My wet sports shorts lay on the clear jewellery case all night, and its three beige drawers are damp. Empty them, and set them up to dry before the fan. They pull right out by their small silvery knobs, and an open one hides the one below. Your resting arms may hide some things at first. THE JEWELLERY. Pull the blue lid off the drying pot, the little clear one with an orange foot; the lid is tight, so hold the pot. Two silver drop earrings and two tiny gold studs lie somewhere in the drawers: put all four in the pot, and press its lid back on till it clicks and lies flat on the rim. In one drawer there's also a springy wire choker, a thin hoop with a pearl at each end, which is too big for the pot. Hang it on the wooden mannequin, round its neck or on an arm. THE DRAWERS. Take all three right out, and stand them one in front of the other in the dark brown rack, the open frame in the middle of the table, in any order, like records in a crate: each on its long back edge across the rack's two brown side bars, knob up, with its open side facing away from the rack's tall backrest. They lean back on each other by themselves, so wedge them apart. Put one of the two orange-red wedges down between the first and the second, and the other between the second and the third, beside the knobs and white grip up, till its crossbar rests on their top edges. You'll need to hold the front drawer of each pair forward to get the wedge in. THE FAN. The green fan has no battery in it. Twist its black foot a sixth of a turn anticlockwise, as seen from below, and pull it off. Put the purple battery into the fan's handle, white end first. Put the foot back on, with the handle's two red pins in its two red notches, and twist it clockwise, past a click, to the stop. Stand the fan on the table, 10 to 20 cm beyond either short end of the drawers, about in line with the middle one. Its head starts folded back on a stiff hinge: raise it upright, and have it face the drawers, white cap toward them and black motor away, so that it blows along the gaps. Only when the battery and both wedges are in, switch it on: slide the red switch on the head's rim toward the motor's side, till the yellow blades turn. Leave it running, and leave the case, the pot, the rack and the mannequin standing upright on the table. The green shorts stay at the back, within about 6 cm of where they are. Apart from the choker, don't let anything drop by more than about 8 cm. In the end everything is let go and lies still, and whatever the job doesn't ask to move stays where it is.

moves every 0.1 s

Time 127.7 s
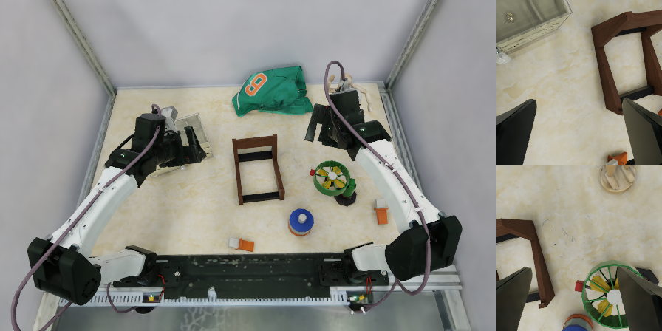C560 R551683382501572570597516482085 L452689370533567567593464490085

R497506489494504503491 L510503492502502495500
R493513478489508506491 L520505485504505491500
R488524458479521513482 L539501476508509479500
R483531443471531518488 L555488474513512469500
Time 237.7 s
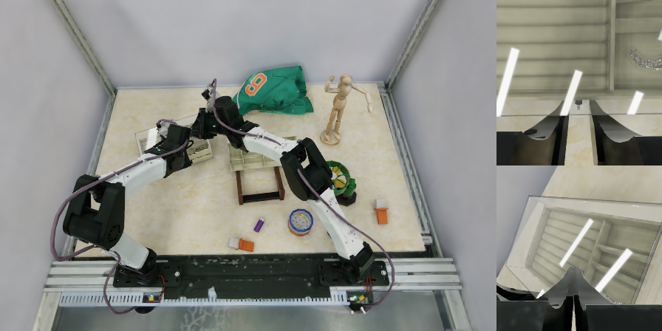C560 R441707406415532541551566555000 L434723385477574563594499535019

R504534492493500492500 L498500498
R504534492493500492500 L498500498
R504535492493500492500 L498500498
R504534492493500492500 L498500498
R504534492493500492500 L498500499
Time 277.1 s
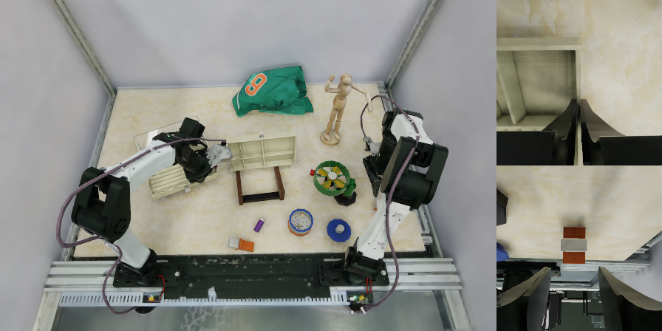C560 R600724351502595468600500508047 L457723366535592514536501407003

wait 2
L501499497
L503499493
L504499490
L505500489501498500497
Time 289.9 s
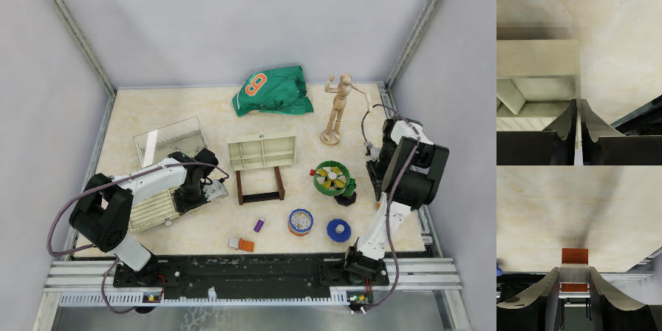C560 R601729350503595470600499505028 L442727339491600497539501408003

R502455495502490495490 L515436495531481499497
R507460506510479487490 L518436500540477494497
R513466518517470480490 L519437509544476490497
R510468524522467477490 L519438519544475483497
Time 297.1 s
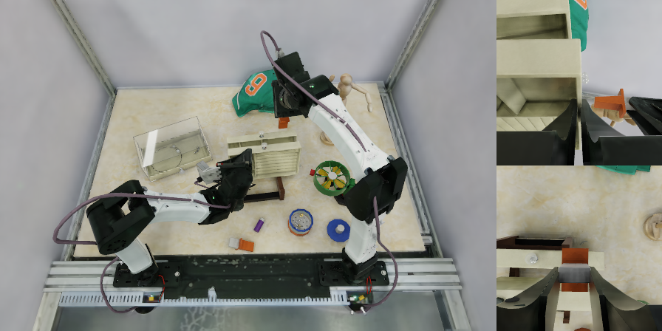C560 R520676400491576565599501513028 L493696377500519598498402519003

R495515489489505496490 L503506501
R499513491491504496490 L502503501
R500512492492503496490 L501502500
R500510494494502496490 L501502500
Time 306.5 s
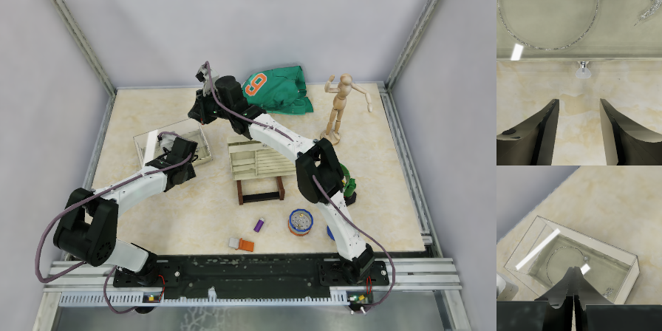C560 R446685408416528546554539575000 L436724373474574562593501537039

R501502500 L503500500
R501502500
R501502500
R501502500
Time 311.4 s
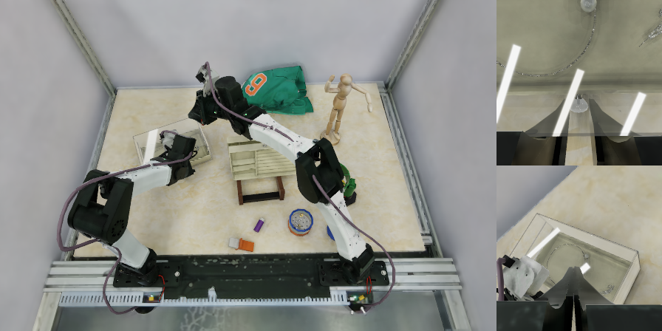C560 R446686407416529546554539574000 L434732382474574562593501538018

R498510500499499498500 L495500511
R495521500498499497500 L495500512
R492533501496499495500 L498500508
R489544501495498494500 L500500504
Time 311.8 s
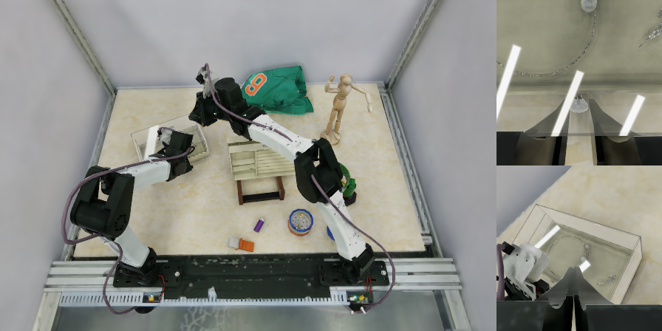C560 R446690408417532545555540574000 L432732385473574562592500539018

R487549502495498493500 L502500501
R485544501496497494500 L502500500
R486532500498497496500 L502500500
R487523499501497498500 L502500500
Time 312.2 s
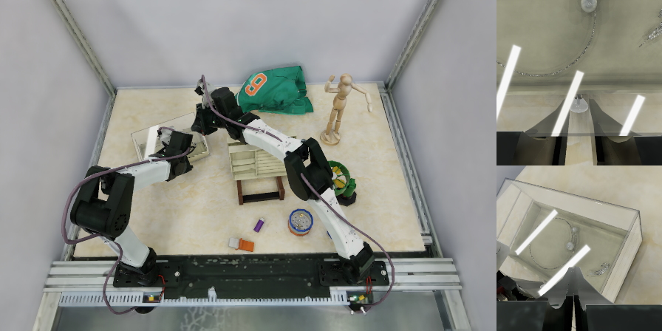C560 R444706409419541542558541570000 L432732385473574562592500539018

R489512498502497500500 L502500500
R490510498504497501500 L502500500
R491515499504497501500 L502500500
R491517498504497501500 L502500500
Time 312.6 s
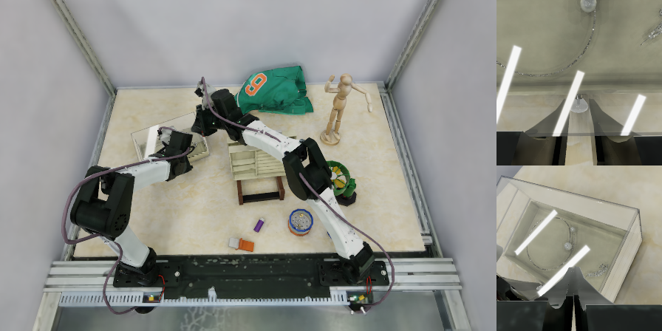C560 R444707409419540543557541571000 L432732385474574562592501538018

R492520497502497500500 L502500500
R494523496 L502500500
R495527495500498498500 L502500500
R496530495499498497500 L502500500
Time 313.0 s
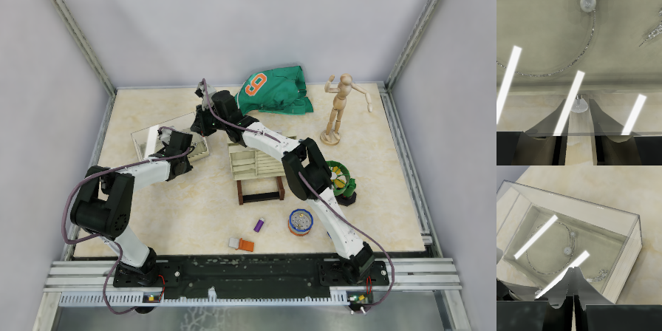C560 R443707410418536544556540572000 L432732385474574562592501538018

R498532494498498496500
R499535494497498495500
R499536493497498495500
R499536493496498495500
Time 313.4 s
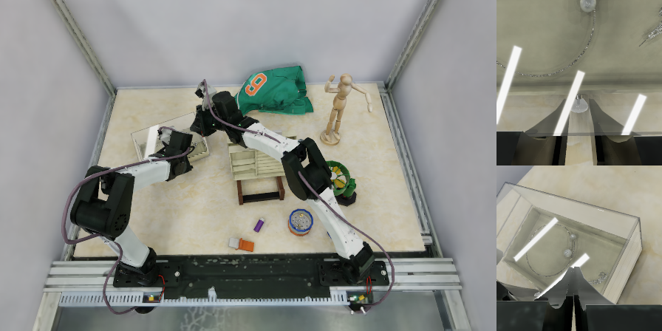C560 R443707410417535544555540573000 L432732385474574562592501538018

R500535493496498494500
R500535493496498494500
R500535493495498494500
R500536493495498494500
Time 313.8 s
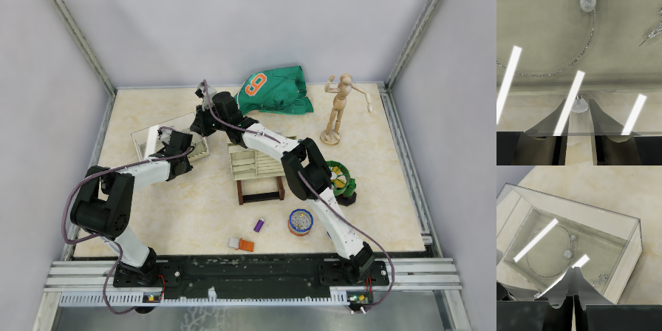C560 R443707410417534544555540573000 L432732385474574562592501538018

R500535493495498494500
R501534492495498493500
R503534492494499493500
R503532491494499493500
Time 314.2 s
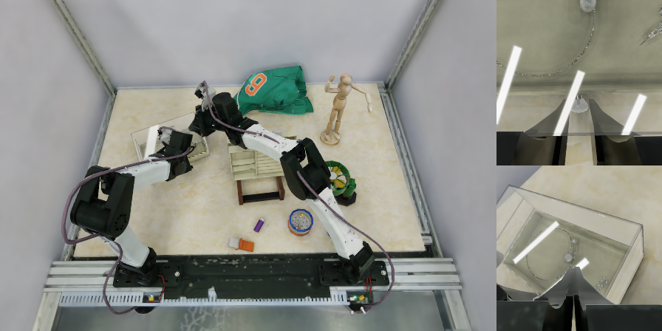C560 R442707411416531544553539575000 L432732385474574562592501538018

R504532491493500493500
R504532491493500493500
R504532491493500493500 L503502493
R504532491493500492500 L506504486
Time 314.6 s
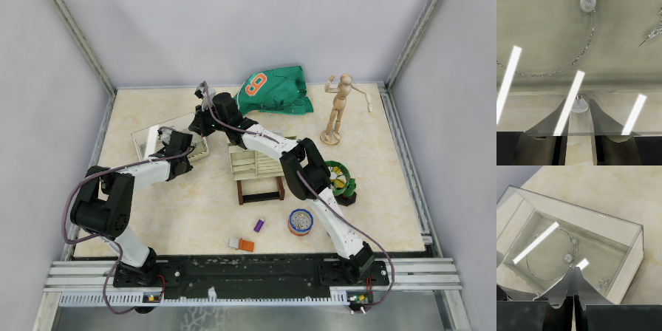C560 R442707411415531544553539575000 L432732385474574562593501538018

R504532491493500492500 L508504477500498500500
R504532491493500492500 L509504469501496499500
R504532491493500492500 L510504462500496499500
R504532491492500492500 L510504460499496498500
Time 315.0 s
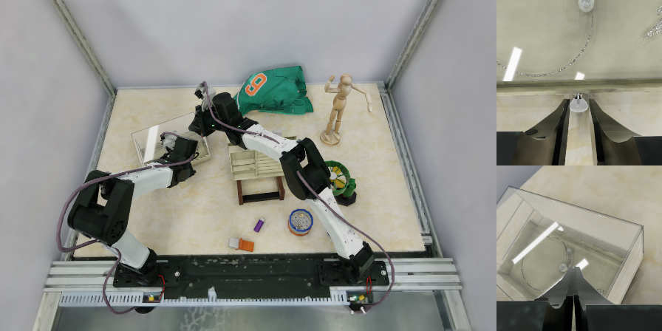C560 R442707411415531544553538576000 L435732380473572563592501539018

R504532491492500492500 L509504460498496499500
R504532491492500492500 L508504459498496499500
R504532491492500492500 L507504458498496500500
R504532491492500492500 L506504458498496500500
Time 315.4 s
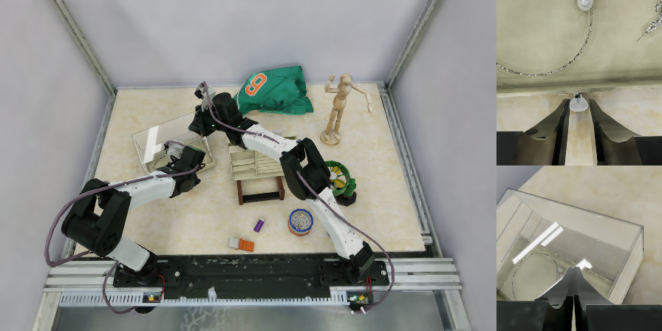C560 R442707411415530544553538576000 L440732371474573563592499539018

R504532491492500492500 L504504459498496500500
R505532491492500492500 L502504460499495501500
R505532491492500492500 L499504460499495502500
R505532491492500492500 L498504460499494502500
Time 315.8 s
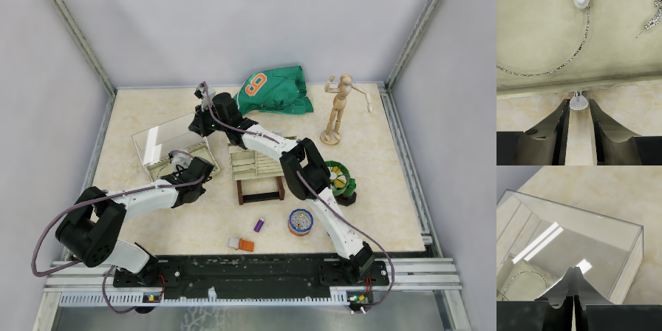C560 R442707411415530543553538576000 L445732363477574563592497538018

R505532491492500492500 L493504468499494503500
R505532491492500492500 L490503471499494503500
R505532491492500492500 L487503474500494504500
R505532491492500492500 L487502474500494505500
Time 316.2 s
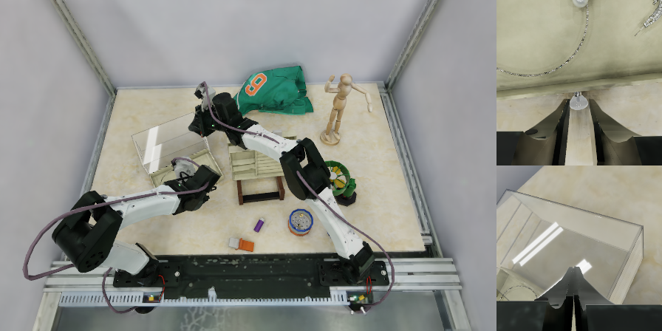C560 R442707411415530543553538576000 L449733356478575562592495538018

R505532491492500492500 L485502478500494505500
R505532491492500492500 L484502482501495506500
R505532491492500492500 L484501484501496507500
R505532491492500492500 L485501483501498507500
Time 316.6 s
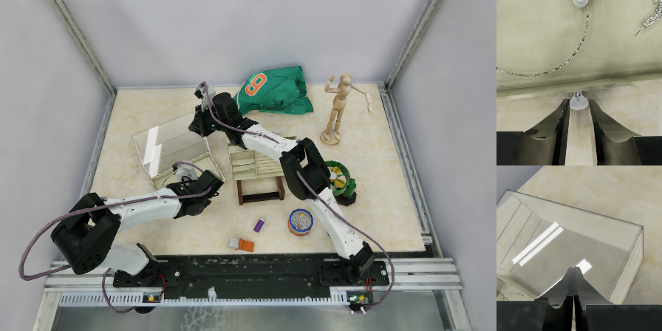C560 R442707411415530543553538576000 L450733353478576562592495538018

R505532491492500492500 L486501483500499507500
R505532491492500492500 L486501483500499507500
R505532491492500492500 L485501485500499507500
R505532491492500492500 L483501487501498507500
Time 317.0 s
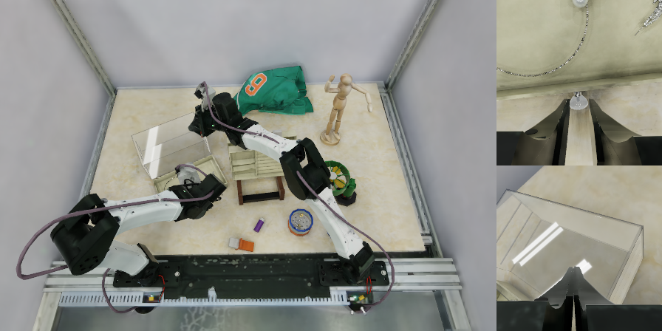C560 R442707411415530543553538576000 L452733350480576562593496536018

R505532491492500492500 L481501490501497507500
R505532491492500492500 L480501492501497507500
R505532491492500492500 L480502492501497507500
R505532491492500492500 L480501492501497507500
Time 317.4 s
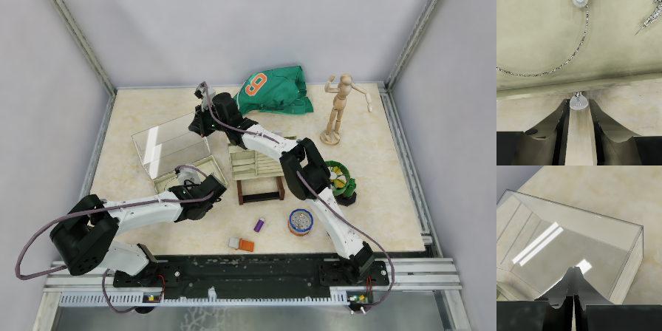C560 R442707411415530543553538576000 L451733350479576562593496536018

R505532491492500492500 L482501493501497507500
R505532491492500492500 L486501495501498506500
R505532491492500492500 L491501498500499504500
R505532491492500492500 L494501499
